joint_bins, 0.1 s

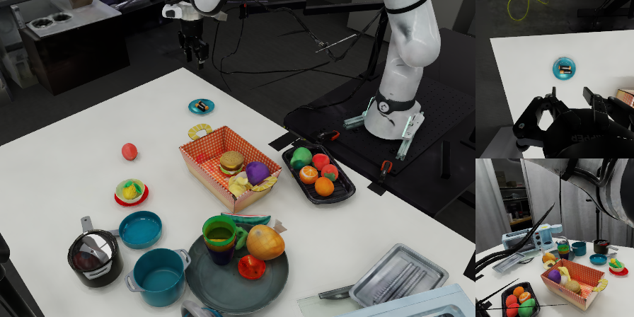R joints -52 29 -3 -97 2 126 -55, 389 -551 191, 0 -1 -100, 1 100 -1, 62. Camera 1099 473 878, -49 -55 -67, -75 66 1

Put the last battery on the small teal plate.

128 128 128 128 128 128 128 181
